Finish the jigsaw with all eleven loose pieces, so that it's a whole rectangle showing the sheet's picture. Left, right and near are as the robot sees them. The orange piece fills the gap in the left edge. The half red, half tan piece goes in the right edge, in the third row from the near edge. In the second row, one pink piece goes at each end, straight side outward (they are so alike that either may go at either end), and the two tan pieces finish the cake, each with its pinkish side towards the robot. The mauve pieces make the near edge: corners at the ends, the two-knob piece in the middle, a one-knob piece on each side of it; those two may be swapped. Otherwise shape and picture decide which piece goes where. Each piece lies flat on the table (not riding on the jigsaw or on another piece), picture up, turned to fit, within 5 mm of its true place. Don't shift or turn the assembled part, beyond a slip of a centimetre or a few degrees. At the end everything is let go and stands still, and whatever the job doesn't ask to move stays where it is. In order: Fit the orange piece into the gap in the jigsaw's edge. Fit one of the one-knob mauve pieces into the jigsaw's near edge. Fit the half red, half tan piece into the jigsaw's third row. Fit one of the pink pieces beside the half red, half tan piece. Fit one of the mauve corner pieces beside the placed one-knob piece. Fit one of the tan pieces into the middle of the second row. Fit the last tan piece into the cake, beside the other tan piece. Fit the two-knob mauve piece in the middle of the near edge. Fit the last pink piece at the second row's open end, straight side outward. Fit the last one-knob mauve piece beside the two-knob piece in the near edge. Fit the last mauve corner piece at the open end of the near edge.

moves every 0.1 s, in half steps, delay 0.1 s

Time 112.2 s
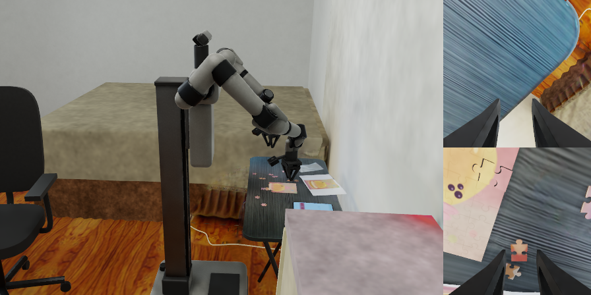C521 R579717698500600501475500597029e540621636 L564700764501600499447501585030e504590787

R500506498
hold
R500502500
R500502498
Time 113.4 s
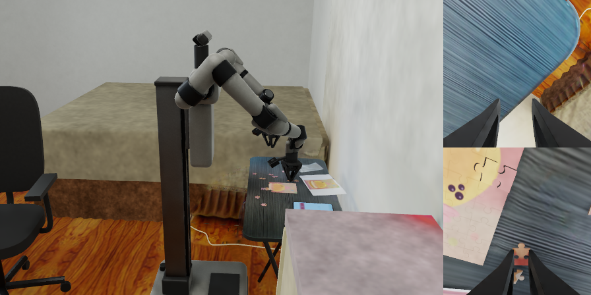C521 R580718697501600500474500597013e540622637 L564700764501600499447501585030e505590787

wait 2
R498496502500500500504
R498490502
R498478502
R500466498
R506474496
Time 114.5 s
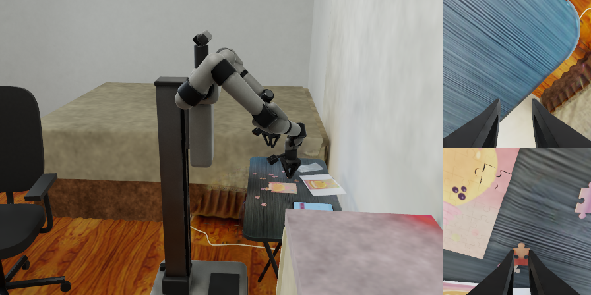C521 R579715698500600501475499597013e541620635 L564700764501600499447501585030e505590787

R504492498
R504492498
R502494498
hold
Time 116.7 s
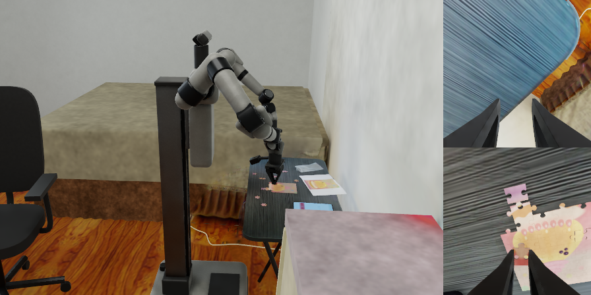C521 R558710672501600500538500593013e524614600 L564700764501600499447501585030e505590787

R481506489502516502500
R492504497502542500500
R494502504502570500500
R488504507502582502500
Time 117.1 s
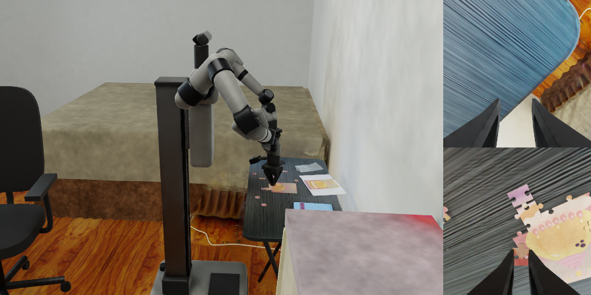C521 R556710669502600500560499580013e521616598 L564700764501600499447501585030e505590787

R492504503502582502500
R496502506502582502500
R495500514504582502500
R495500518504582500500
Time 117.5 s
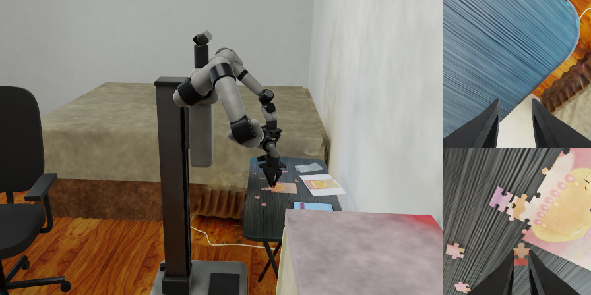C521 R555711667500600498592500538013e519624599 L564700764501600499447501585030e505590787

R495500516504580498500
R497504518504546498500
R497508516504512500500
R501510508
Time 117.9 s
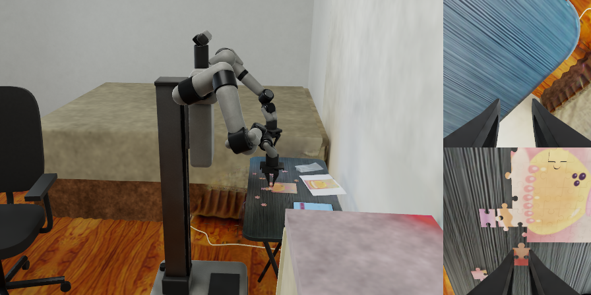C521 R554711669499600499599501488013e517636604 L564700764501600499447501585030e505590787

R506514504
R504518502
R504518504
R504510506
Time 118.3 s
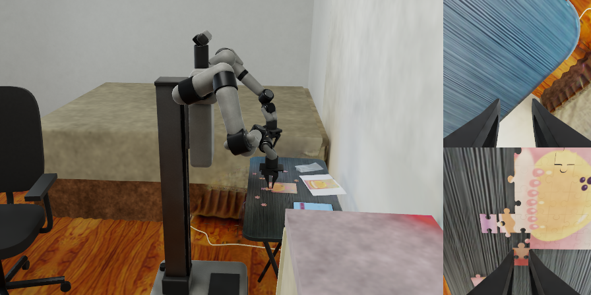C521 R553714669499600500599501489013e516637605 L564700764501600499447501585030e505590787

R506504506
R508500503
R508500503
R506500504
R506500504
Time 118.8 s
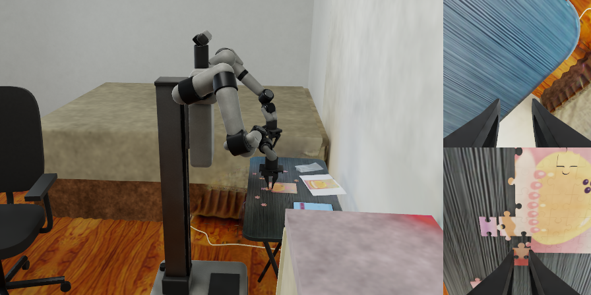C521 R553714669499600500599501489013e515638605 L564700764501600499447501585030e505590787

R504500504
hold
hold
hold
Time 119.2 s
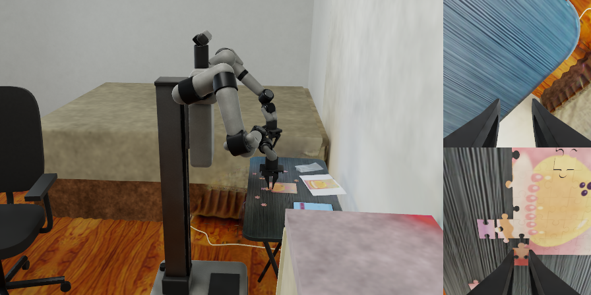C521 R554714669500600500599501489013e515638605 L564700764501600499447501585030e505590787

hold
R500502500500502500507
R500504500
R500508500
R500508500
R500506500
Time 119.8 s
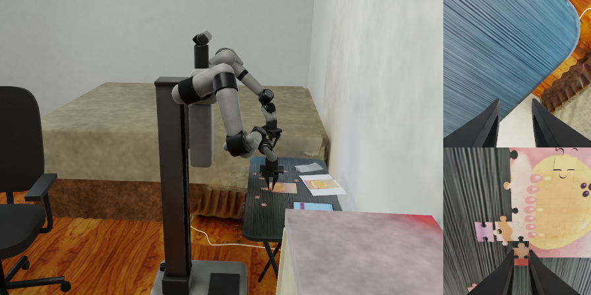C521 R554716669499600500599501488013e515639606 L564700764501600499447501585030e505590787

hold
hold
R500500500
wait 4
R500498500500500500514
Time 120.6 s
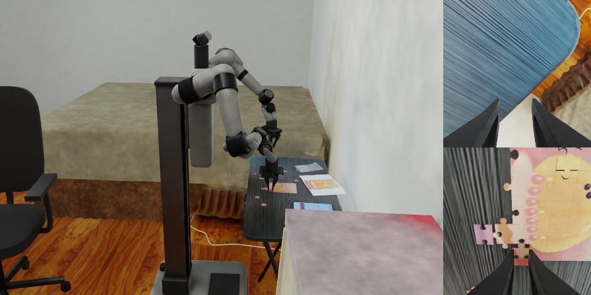C521 R554717669499600500599501488013e515639606 L564700764501600499447501585030e505590787

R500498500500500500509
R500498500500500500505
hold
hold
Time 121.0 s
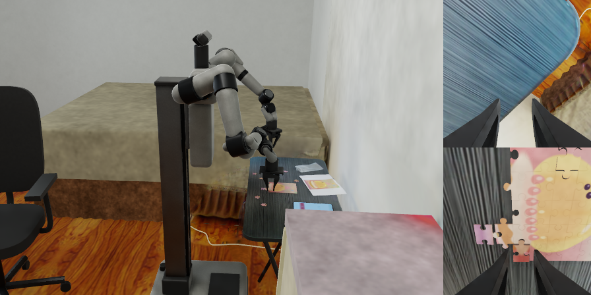C521 R554717670499600500599501488023e515639606 L564700764501600499447501585030e505590787

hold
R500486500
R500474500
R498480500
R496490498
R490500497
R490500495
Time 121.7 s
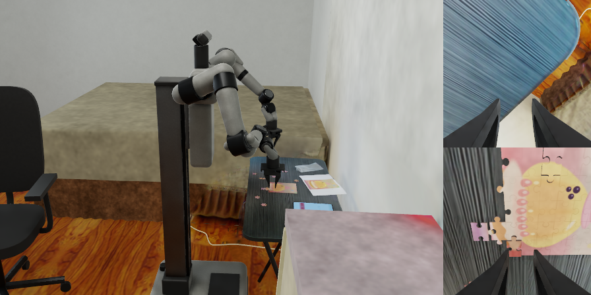C521 R556714670502600501599498488023e516638606 L564700764501600499447501585030e505590787

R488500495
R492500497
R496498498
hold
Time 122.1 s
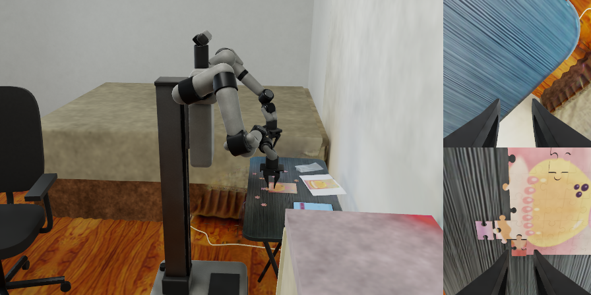C521 R554714670500600500599500488023e516638605 L564700764501600499447501585030e505590787

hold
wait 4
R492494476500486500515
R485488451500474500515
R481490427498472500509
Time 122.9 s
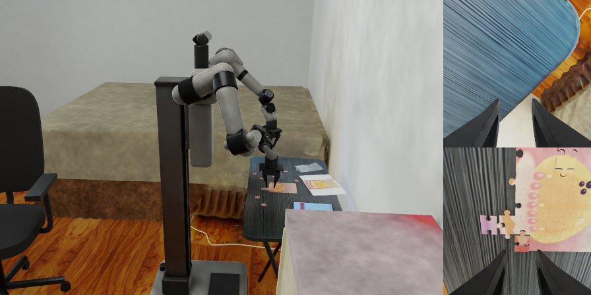C521 R553713668500600501600500494032e514635602 L564700764501600499447501585030e504590787

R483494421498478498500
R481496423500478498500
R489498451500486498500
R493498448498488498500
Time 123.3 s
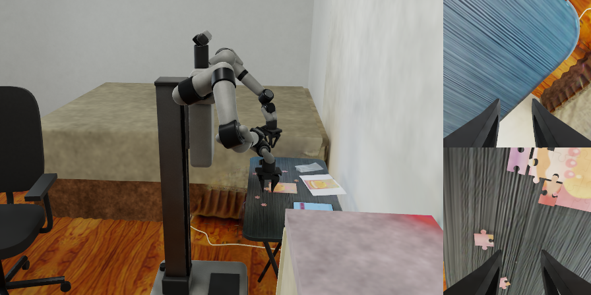C521 R548712654498600500599502510037e508625591 L564700764501600499447501585030e504590787

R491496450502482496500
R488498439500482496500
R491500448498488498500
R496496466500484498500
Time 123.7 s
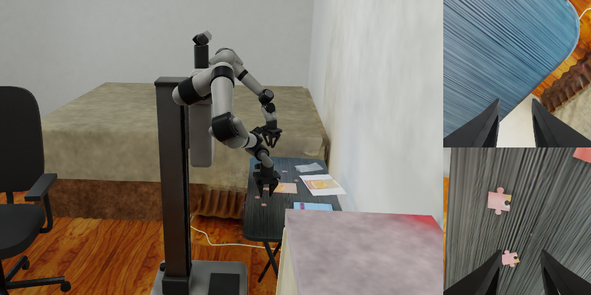C521 R545712643499600500598501520037e502616585 L564700764501600499447501585030e504590787

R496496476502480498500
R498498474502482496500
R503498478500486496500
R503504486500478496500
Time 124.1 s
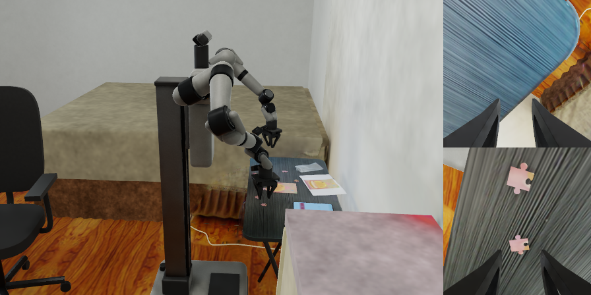C521 R543711639498600501595501531037e500611582 L564700764501600499447501585030e504590787

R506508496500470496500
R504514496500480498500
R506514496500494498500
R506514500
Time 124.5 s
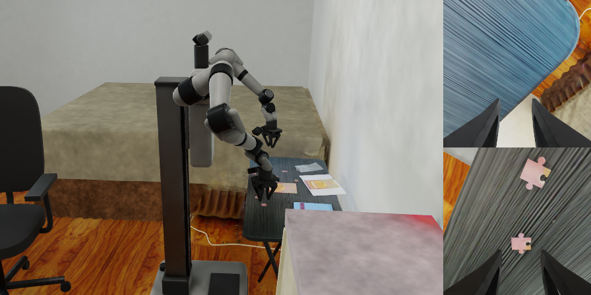C521 R543713637499600500590501544037e499609582 L564700764501600499447501585030e504590787

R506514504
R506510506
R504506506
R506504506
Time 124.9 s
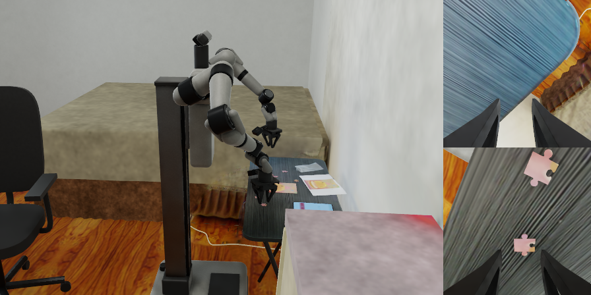C521 R543715637499600500590501543037e500610582 L564700764501600499447501585030e504590787

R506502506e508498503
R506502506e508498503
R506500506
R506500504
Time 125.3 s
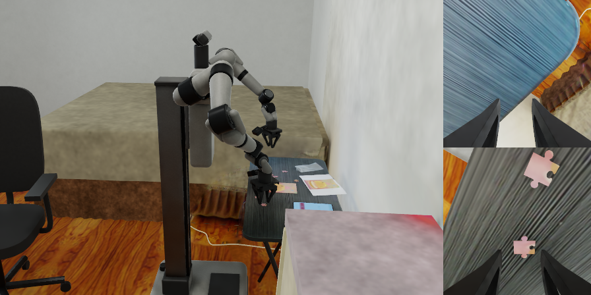C521 R543715637499600500590501544037e500610582 L564700764501600499447501585030e504590787

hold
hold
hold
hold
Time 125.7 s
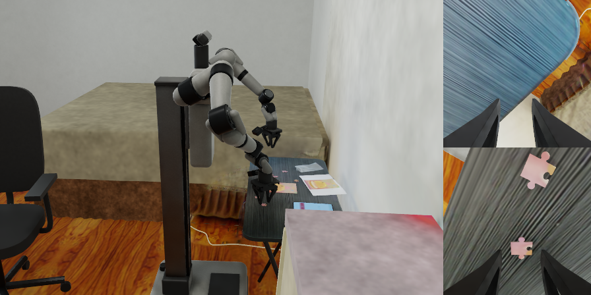C521 R544716637500600500590500544037e500610582 L564700764501600499447501585030e504590787

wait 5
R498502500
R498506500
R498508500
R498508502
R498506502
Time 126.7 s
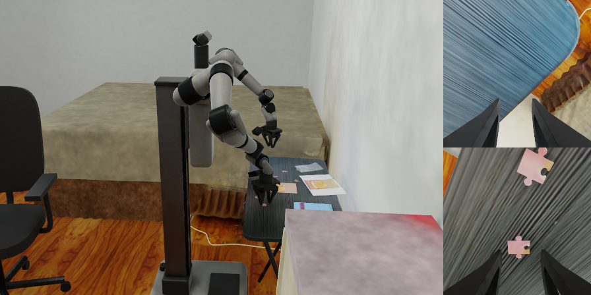C521 R545716637501600500590499544037e501610583 L564700764501600499447501585030e504590787

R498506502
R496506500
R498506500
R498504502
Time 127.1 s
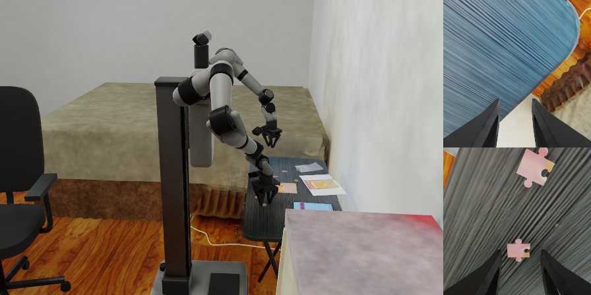C521 R544717637501600500590499544037e501611583 L564700764501600499447501585030e504590787

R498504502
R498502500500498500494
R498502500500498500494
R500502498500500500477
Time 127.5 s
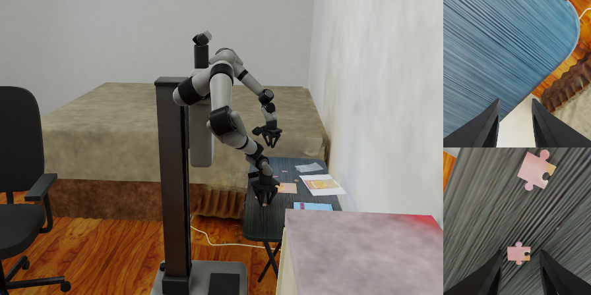C521 R544718638500600501589499545033e501611583 L564700764501600499447501585030e504590787

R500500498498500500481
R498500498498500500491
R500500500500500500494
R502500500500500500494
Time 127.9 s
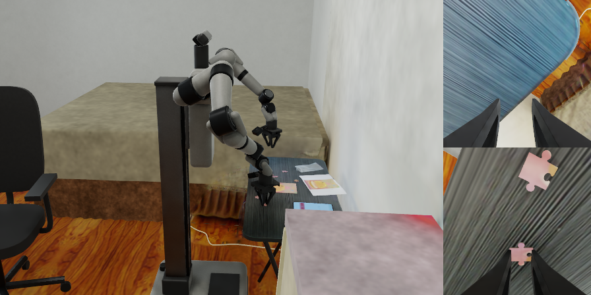C521 R544718638500600501589500545019e501611583 L564700764501600499447501585030e504590787

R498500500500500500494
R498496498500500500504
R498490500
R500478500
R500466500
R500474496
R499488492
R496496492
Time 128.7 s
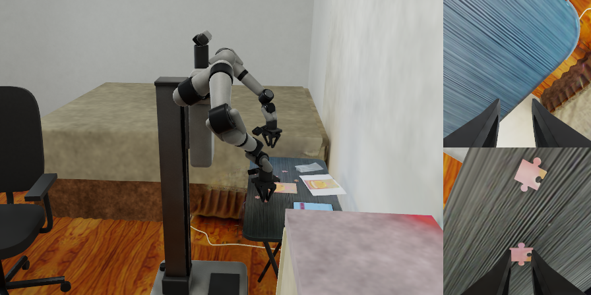C521 R545714639502600502589498546019e500609582 L564700764501600499447501585030e504590787

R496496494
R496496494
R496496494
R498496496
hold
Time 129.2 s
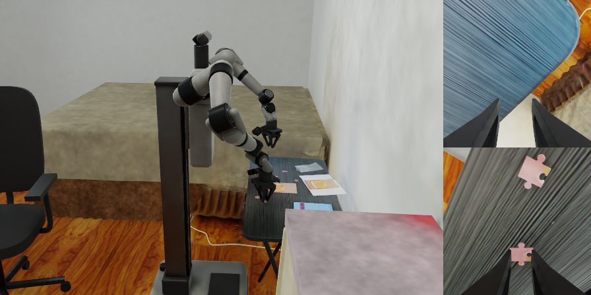C521 R544714638501600501589499545019e500609582 L564700764501600499447501585030e504590787

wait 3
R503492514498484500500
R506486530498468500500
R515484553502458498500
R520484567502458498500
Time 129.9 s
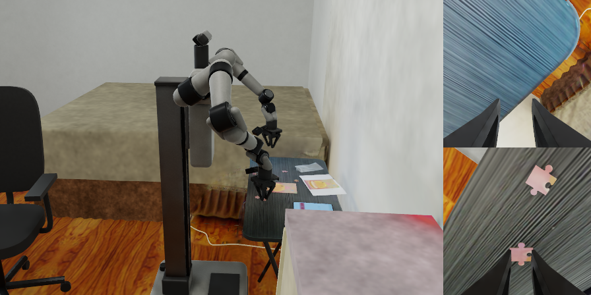C521 R544712641500600500583500556018e502608583 L564700764501600499447501585030e504590787

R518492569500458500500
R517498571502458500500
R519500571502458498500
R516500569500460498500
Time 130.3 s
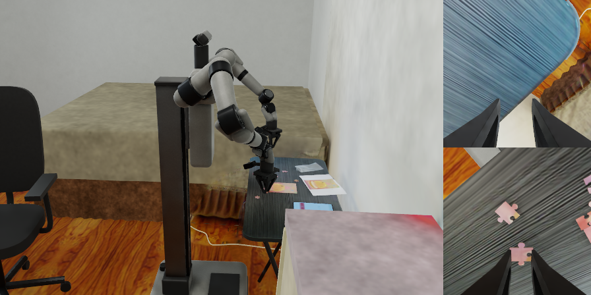C521 R547711654499600500564500577018e508612587 L564700764501600499447501585030e504590787

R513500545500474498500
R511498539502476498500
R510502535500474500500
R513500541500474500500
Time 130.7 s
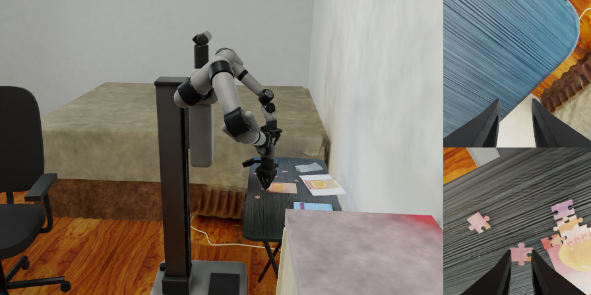C521 R548711663499600501548500588018e514615591 L564700764501600499447501585030e504590787

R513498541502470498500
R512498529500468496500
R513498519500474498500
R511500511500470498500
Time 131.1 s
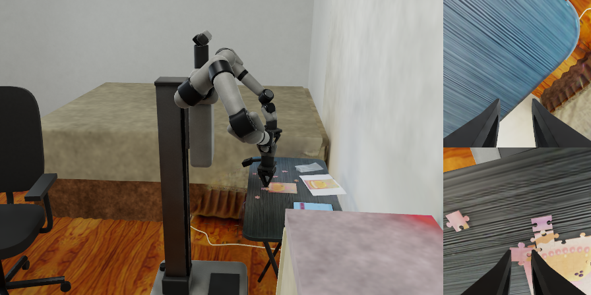C521 R549711669499600501530500595018e518617595 L564700764501600499447501585030e504590787

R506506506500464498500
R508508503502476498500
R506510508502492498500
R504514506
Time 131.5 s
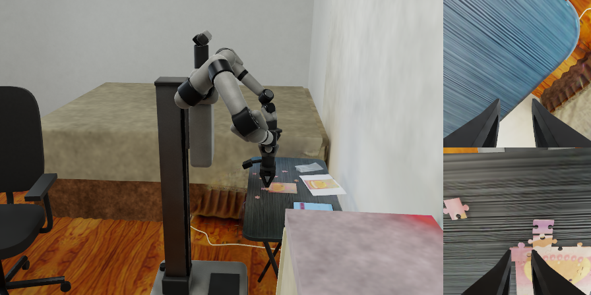C521 R550712669500600499513501599018e520616597 L564700764501600499447501585030e504590787

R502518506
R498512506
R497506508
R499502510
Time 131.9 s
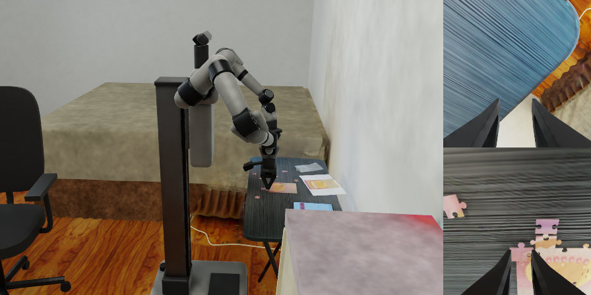C521 R551714669501600499513501599018e521617597 L564700764501600499447501585030e504590787

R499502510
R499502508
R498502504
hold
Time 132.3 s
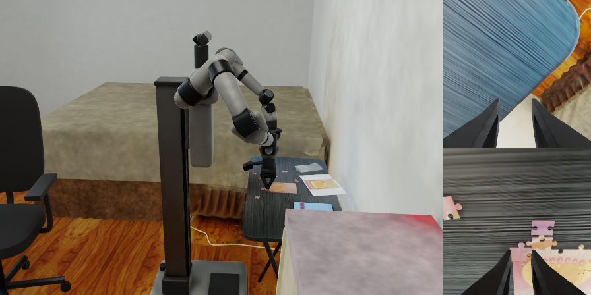C521 R551714670501600500513500599018e521617598 L564700764501600499447501585030e504590787

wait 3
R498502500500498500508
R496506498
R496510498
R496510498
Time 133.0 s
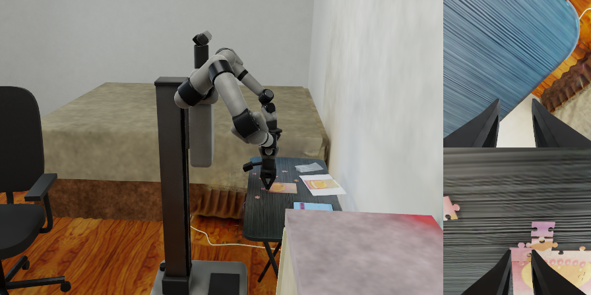C521 R551715670501600500512500599019e521618598 L564700764501600499447501585030e504590787

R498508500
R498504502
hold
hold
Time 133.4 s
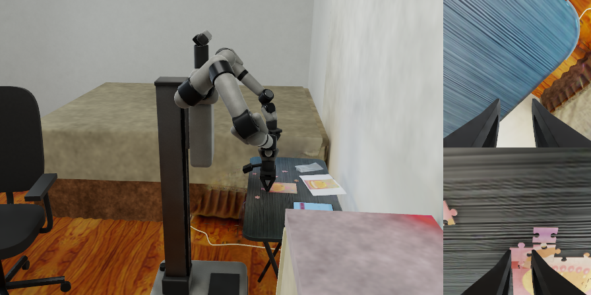C521 R550717670501600500512500599019e521619598 L564700764501600499447501585030e504590787

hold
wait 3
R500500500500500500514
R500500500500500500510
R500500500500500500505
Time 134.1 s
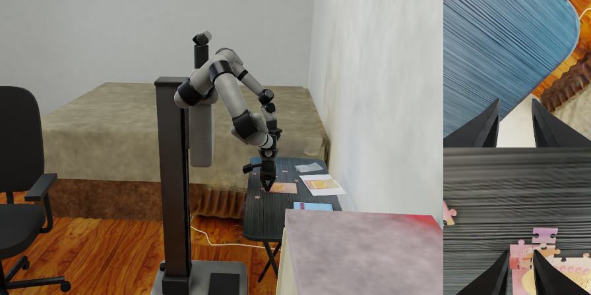C521 R550717670501600500512500599026e521619598 L564700764501600499447501585030e504590787

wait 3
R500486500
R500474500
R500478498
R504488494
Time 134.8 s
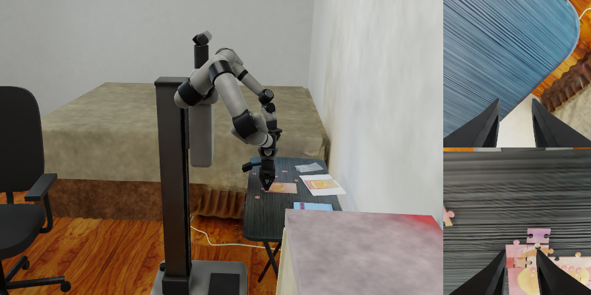C521 R550715671501600502511498599028e521619598 L564700764501600499447501585030e504590787

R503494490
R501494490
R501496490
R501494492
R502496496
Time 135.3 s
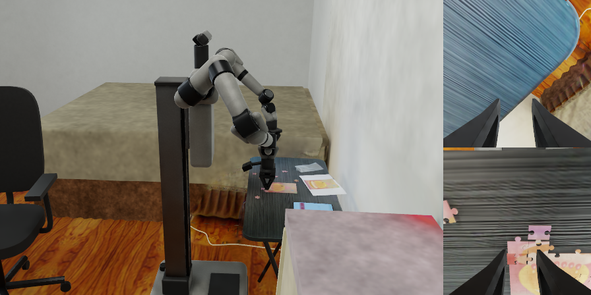C521 R550715670501600501512499599028e521618598 L564700764501600499447501585030e504590787

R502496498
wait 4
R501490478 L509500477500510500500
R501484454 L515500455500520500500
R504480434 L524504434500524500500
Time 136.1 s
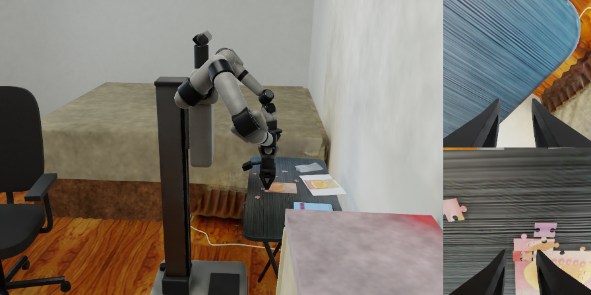C521 R550713668501600500512500599028e520616596 L564701762500600500449500586030e505591786

R504480428 L528504426500520498500
R502480432 L528504424500518498500
R502482432 L528508426500518498500
R502482432 L530512428500518498500
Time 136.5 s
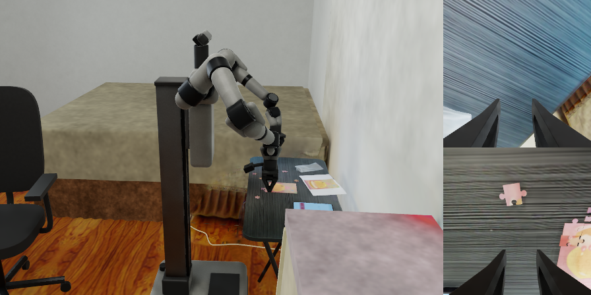C521 R551710654501600499512501599028e515607590 L568703749500600500461500592030e510598785

R502480430 L528514426500520500500
R504482430 L526518430500520500500
R508482429 L526522430500518500500
R506484430 L524524430500518500500
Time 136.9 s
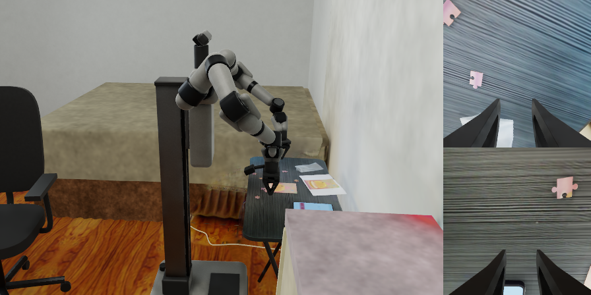C521 R550706641500600500511500599028e510599586 L573706735501600500473500596030e516606781

R510484425 L519520445500518500500
R513486421 L513516457500520500500
R512486425 L512514471500518500500
R510488425 L509510483500516500500
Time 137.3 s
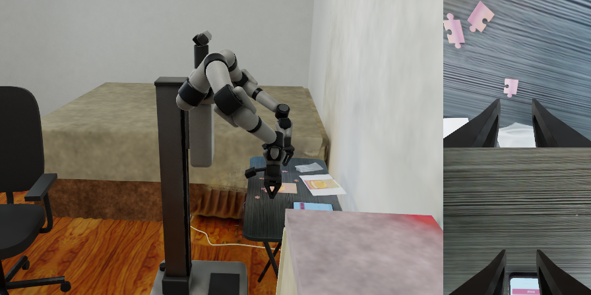C521 R550704627500600500511500599028e505594583 L576710725500600500485500599030e522614776

R509488423 L506506492500518498500
R510490425 L502504498500518498500
R510490425 L504506498500510500500
R508492425 L504508498
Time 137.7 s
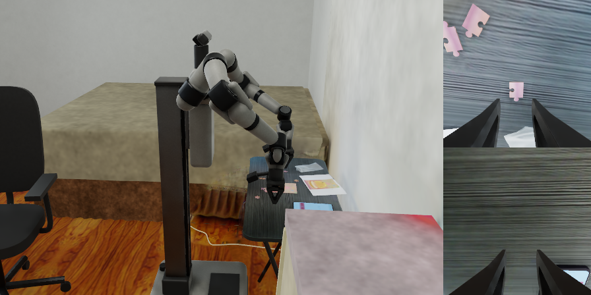C521 R551702613500600500511500599028e501590582 L577712724501600500496500600030e523616774

R508492425 L504508498
R506494432 L500508498
R503496446 L502506500
R503496454 L504504498
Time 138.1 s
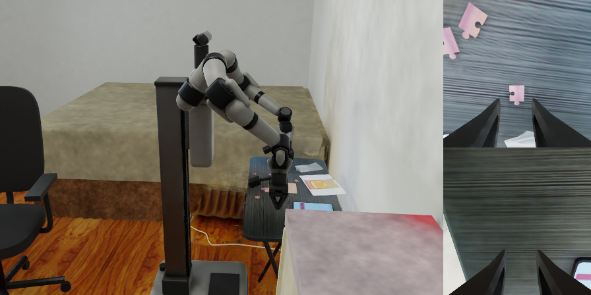C521 R552701601501600500511500599028e500588582 L577713724500600501497500600030e524617773

R502498462 L502502498
R500500468 L500502498
R499502482
R497502484
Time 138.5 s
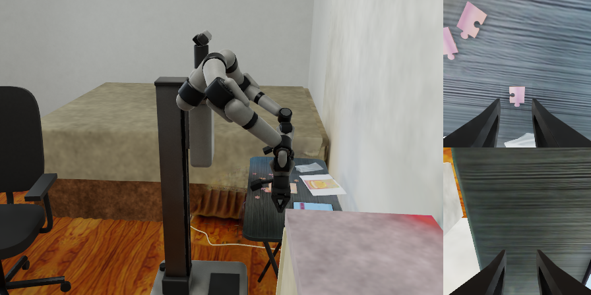C521 R553700593502600500511500599028e499588581 L577714724500600500497500600030e524618773

R499502484
R499500480
R499500482
R499502482
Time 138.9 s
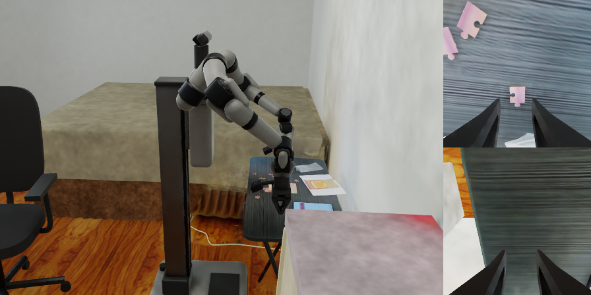C521 R553700590502600500511500599028e499588581 L577714723501600500497500600030e524618773

R499502482
R497502488
R498500496
hold
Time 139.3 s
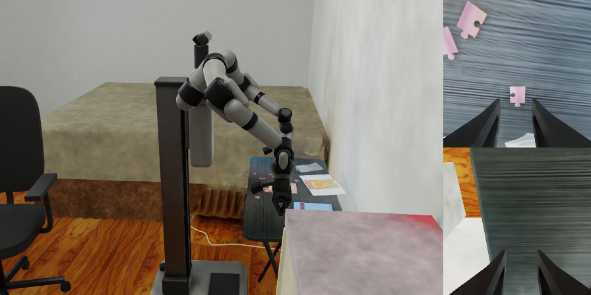C521 R553700588502600500511500599028e499588581 L577714723501600500497500600030e524618773

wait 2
L502504502
L502510502
L500510500
L498510500
